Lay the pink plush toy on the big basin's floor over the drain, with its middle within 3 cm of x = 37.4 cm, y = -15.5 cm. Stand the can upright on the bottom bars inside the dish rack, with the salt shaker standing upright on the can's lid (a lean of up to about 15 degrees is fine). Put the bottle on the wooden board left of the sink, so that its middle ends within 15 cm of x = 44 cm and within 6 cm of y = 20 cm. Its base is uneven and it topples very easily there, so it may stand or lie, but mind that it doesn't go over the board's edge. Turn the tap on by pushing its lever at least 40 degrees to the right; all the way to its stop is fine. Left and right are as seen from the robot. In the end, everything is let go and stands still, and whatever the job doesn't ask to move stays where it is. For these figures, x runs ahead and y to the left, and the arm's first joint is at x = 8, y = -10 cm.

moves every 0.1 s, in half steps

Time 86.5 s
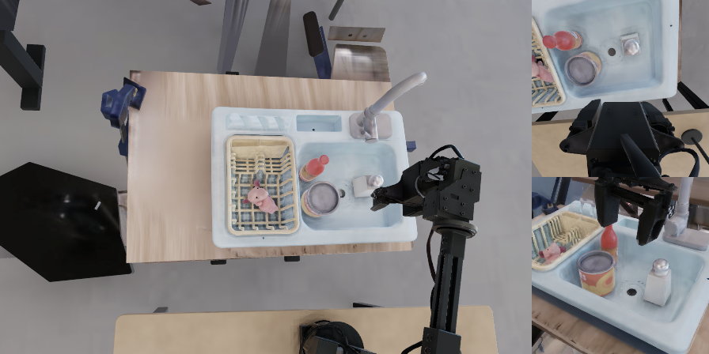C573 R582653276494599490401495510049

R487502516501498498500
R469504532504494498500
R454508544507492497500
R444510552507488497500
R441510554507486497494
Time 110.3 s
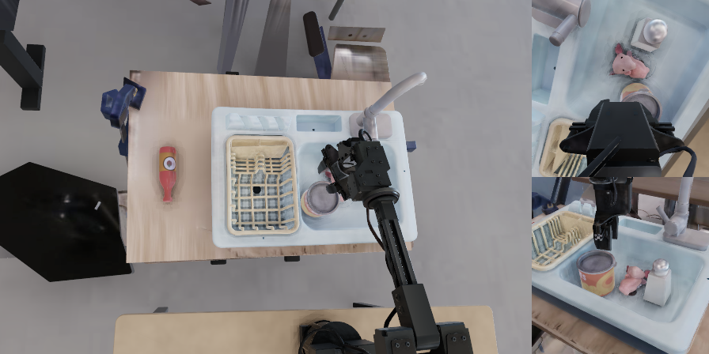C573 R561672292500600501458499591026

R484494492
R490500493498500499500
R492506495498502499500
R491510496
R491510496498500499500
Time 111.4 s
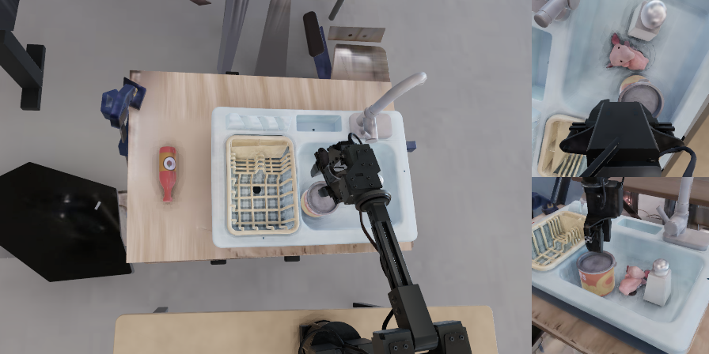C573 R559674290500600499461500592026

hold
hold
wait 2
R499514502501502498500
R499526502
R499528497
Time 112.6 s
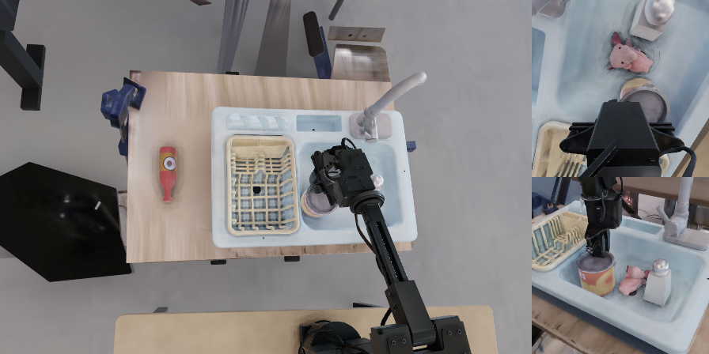C573 R559678291501600501461499592007

R498502499498500499494
R500502500500500500494
R499478502
R498452506504500501494
R498452506
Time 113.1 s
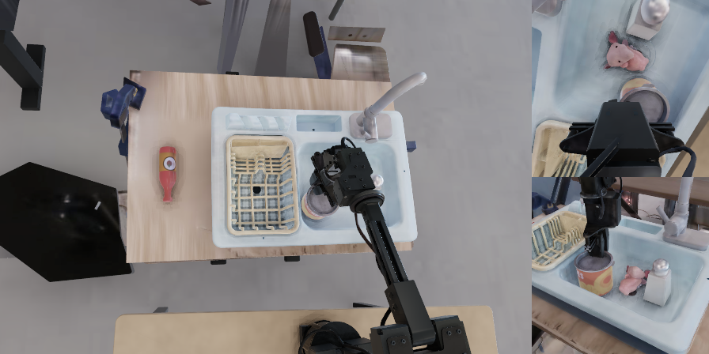C573 R559678290502600498461502592007

R498460506
R499476502
R499486502
R500490500
R500490500
R501490503
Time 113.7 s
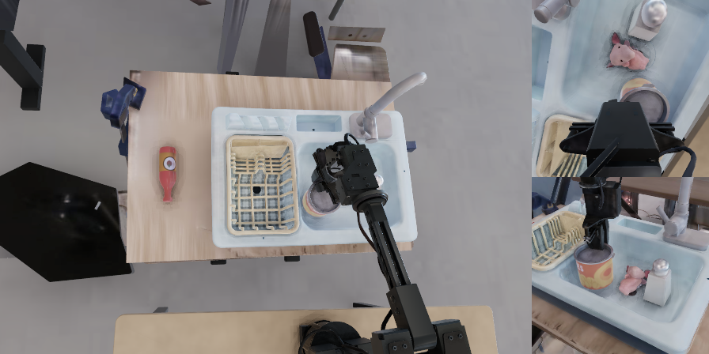C573 R558674290501600500461501592007

R501490503
R499492502
R500496500
hold
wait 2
R500480500499498502494
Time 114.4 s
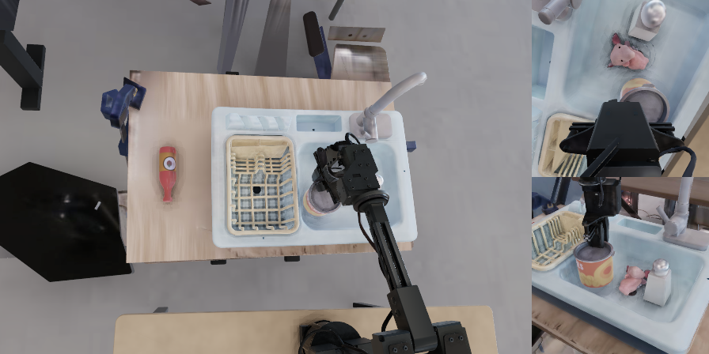C573 R558673290502600499462501592007

R498462499
R492446502503496502494
R487438498502494501494
R471442498502492501494
R456452498502490501494
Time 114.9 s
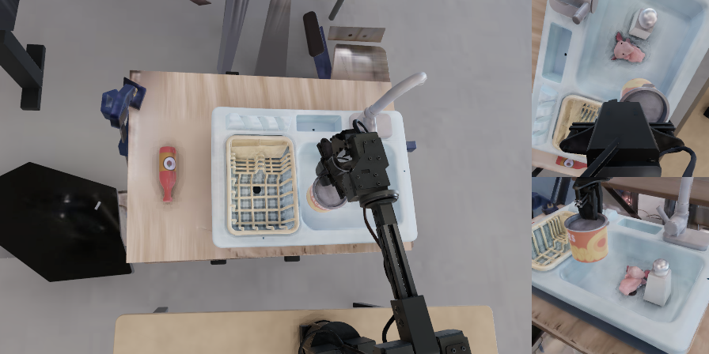C573 R555659290502600500458501591007

R444472497499490502494
R435486498497492501494
R429500495497492498494
R428506494498490499494
R429518495499490502494
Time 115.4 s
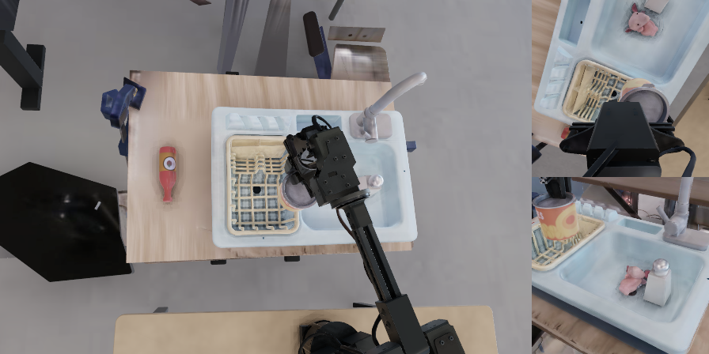C573 R540655289501600501453499588007

R430524497501490503494
R443544496498490499494
R454562494497492498494
R477548492496496499494
R492546495496496499494
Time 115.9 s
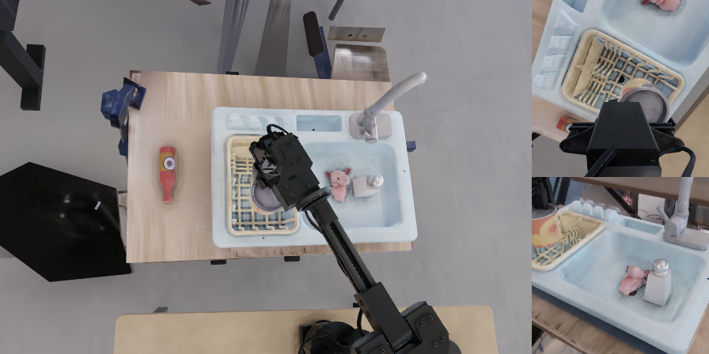C573 R529662289501600501448499586007

R498550499
R499548497498496499494
R501542498
R501536498497496501494
R501530498
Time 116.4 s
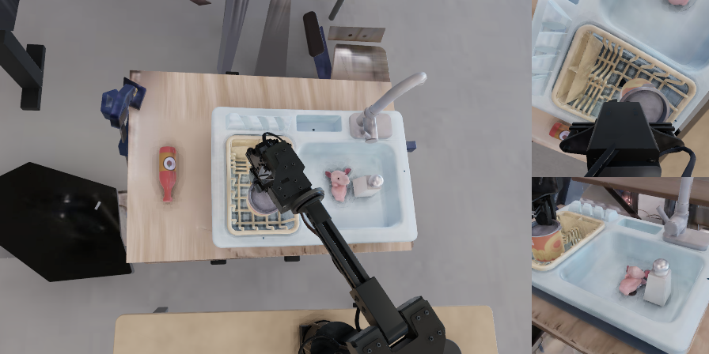C573 R529670289501600501447499585007

R501522498
R500520500
R502522501
R503522499
R501522498
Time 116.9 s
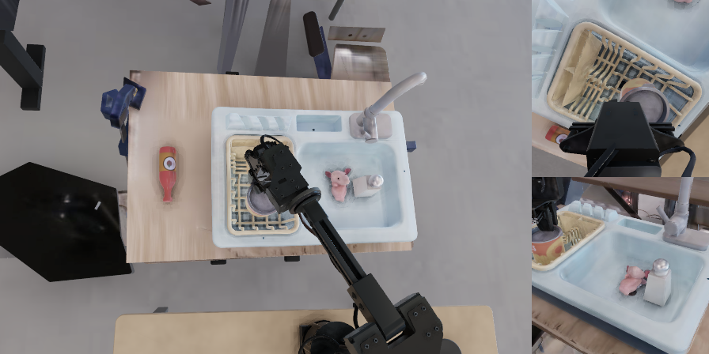C573 R529673289501600501446500584007

R501524498
R501522498
R504514498500500500515
R503510499500500500515
R502508501500500500511
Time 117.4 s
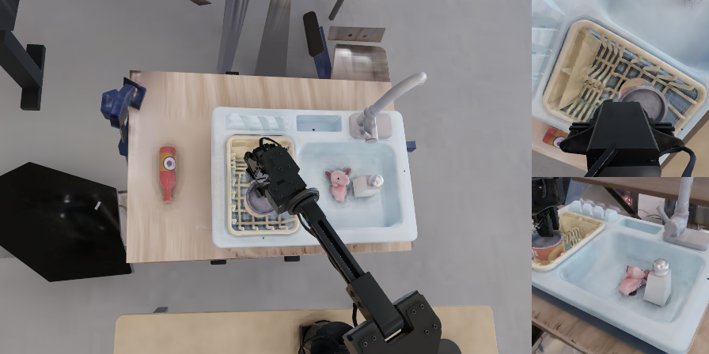C573 R529676289501600501446499584019

R503510499
R503508499
R501506498
hold
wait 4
R511476505502492501500
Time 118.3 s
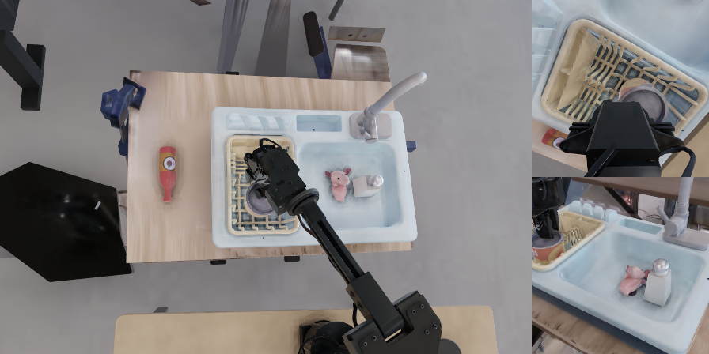C573 R529676289500600501445499583019

R521452511505484503500
R539458506502480501500
R553474499497476501500
R564480501499474502506
R566482505499474502506
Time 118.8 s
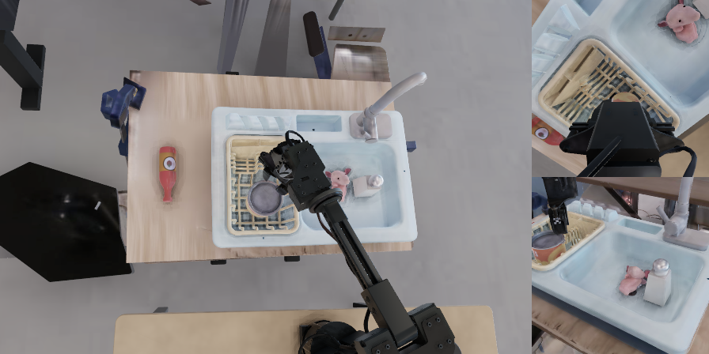C573 R537672290501600501426500568022

R567486503500476500507
R568490502500478500500
R571490501499478502505
R570490503499478502500
R570488503499480502505
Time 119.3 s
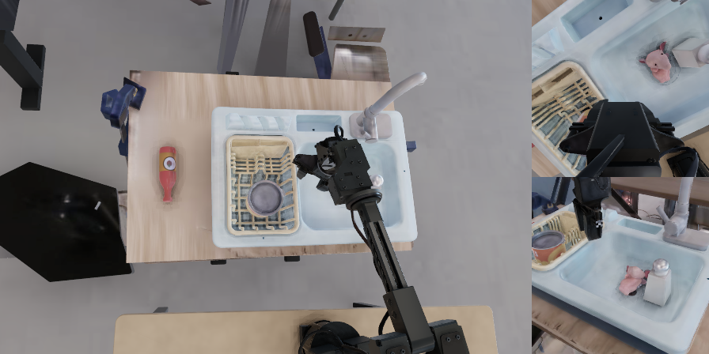C573 R555670291501600501410500543031

R568488502499478502500
R569486504500478500505
R569484507502480501500
R569488507502478501505
R571496505497478501500
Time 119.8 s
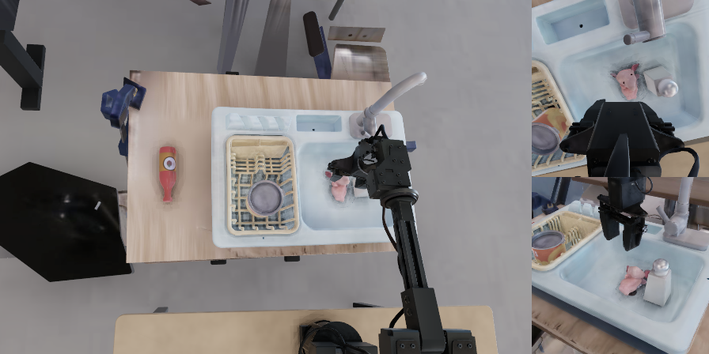C573 R572668292501600500402501519037

R568496506497478501506
R559494505499478502500
R542496501499486502500
R535496501500490500500
R529498502502490501500
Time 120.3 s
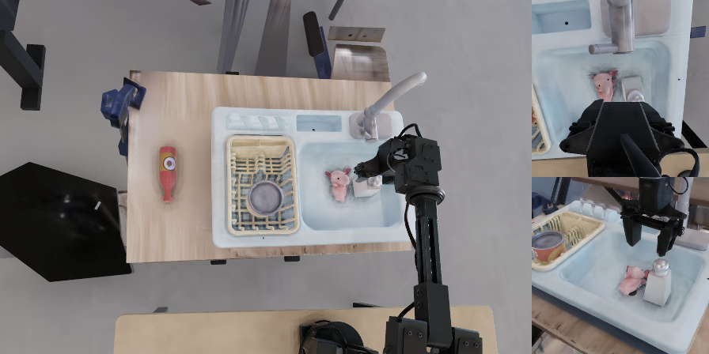C573 R582668292502600500400502502042

R527498503502492501500
R521498504502494501500
R514498504
R509500501499500502500
R507504500499498502500
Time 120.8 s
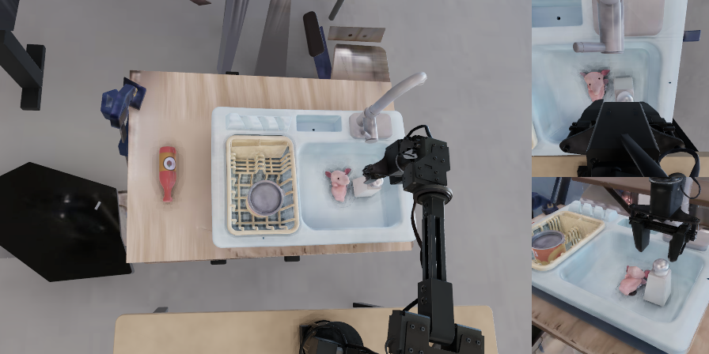C573 R587669292501600499400501495042

R508508498
R509510497499498502500
R506506499
hold
hold
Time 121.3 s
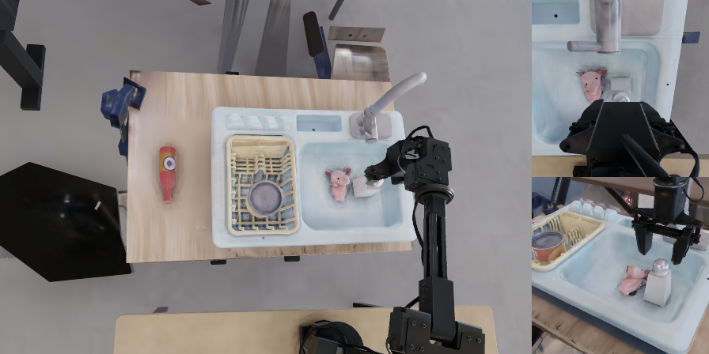C573 R588669292501600499400501494042

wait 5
R500510500
R500518500
R500516500
R499516497
R499516497
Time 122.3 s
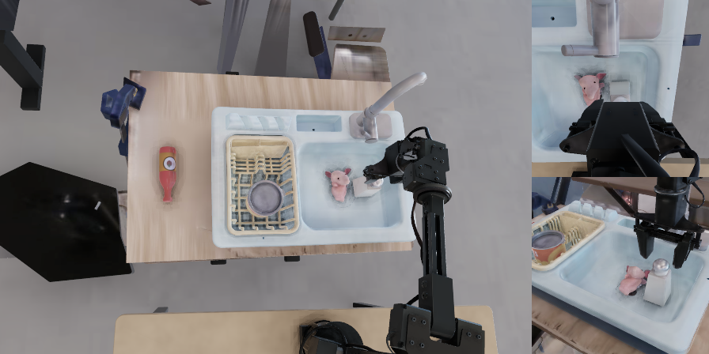C573 R588672293501600501400501494042

R501518496
R499512497
R499512497
R499514497
R499512497500502500494
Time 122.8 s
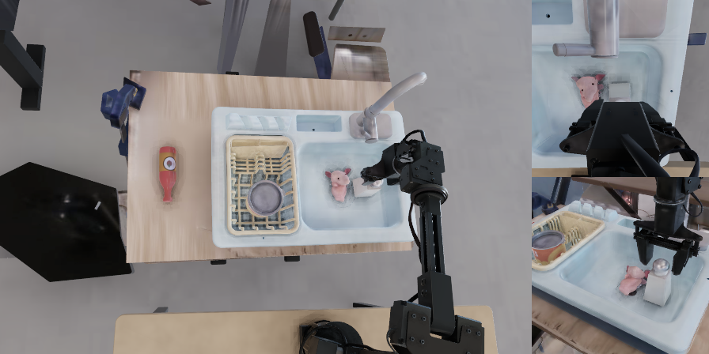C573 R588675293501600501400501494041

R499506497500500500494
R499502497500500500488
R499502497500500500488
R499502497498500499488
R498502499498500499488
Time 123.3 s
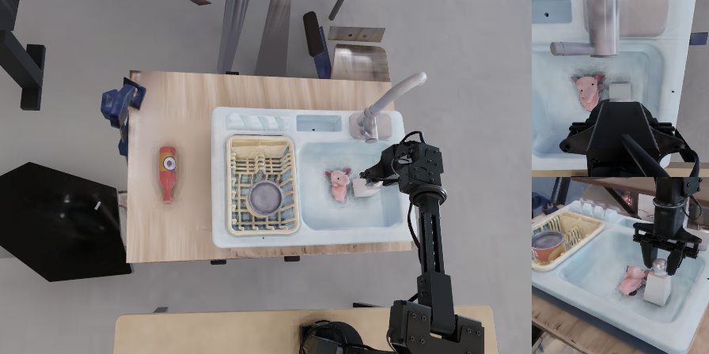C573 R588676293501600501400501494026

R498500499500502500488
R498500499500500500494
R500500500500500500494
R500500500500500500494
R500500500500500500504
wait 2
R496472502
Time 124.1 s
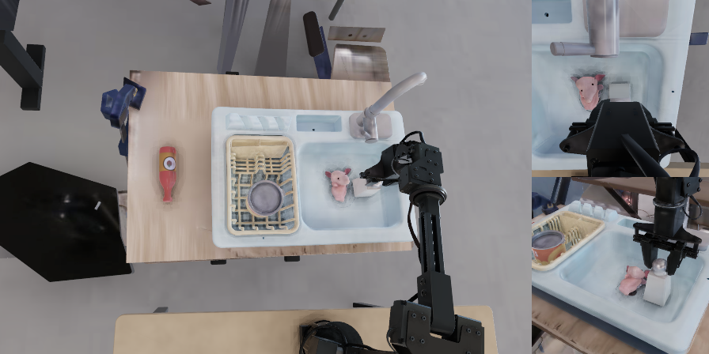C573 R588676293501600500400501494025

R494444506504500498500
R482432502
R472430503
R459436497
R447448494
